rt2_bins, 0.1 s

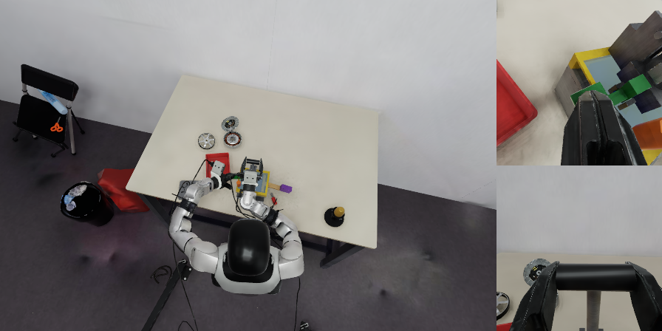R 399 5 240, 97 -7 25, -7 -100 -1, 56. L 391 90 110, 61 -66 -45, -54 -75 38, 0. Camera -149 8 1193, 48 1 -88, 6 -100 2

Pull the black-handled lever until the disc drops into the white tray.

0 128 128 128 127 128 128 21 128 128 128 128 128 128 255
